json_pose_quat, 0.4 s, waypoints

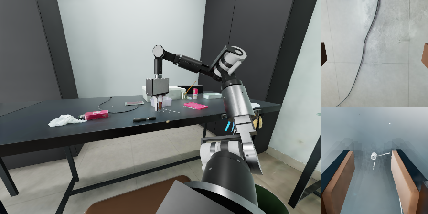R 438 -522 23, 0 0 -100, -8 -100 0, 28. L 492 470 -85, 28 4 -96, -64 -74 -21, 74. Base. Head -56 17. Camera 96 -35 208, 53 -79 -29, -83 -56 0
{"right": {"position": [0.438, -0.522, 0.023], "rotation": [0.002, -0.999, 0.040, -0.002], "gripper": 0.028}, "left": {"position": [0.492, 0.470, -0.085], "rotation": [0.068, -0.924, 0.355, -0.126], "gripper": 0.074}, "base": [0.000, 0.000, 0.000], "head": [-0.980, 0.300]}

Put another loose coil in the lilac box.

{"right": {"position": [0.438, -0.522, 0.016], "rotation": [-0.001, -0.997, 0.078, 0.001]}, "left": {"position": [0.492, 0.470, -0.086]}, "base": [0.000, 0.000, -0.001], "head": [-0.977, 0.300]}
